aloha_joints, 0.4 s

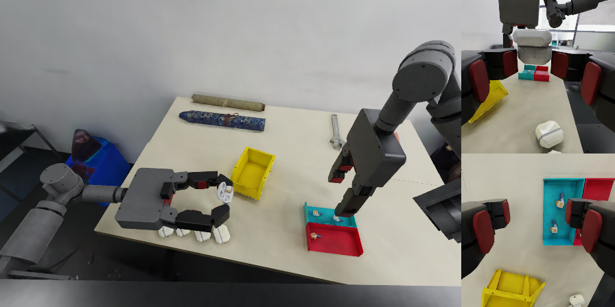R joints 162 -81 45 77 58 -124 -33, 527 -338 813, 0 0 -100, -99 12 0, 106. L joints -103 -87 94 -79 -94 89 86, 451 15 899, -5 -100 -1, -100 5 0, 34. Torso joints 497. Base. Camera 138 0 1439, 67 2 -74, 2 -100 -1
[-1.795, -1.513, 1.646, -1.375, -1.636, 1.559, 1.500, 0.32, 2.830, -1.418, 0.791, 1.350, 1.008, -2.159, -0.569, 1.00, 0.497, 0.000, 0.000, 0.000]

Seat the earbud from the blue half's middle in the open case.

[-1.795, -1.513, 1.646, -1.375, -1.636, 1.559, 1.500, 0.23, 2.815, -1.417, 0.788, 1.354, 0.999, -2.149, -0.571, 1.00, 0.497, 0.000, 0.000, 0.000]
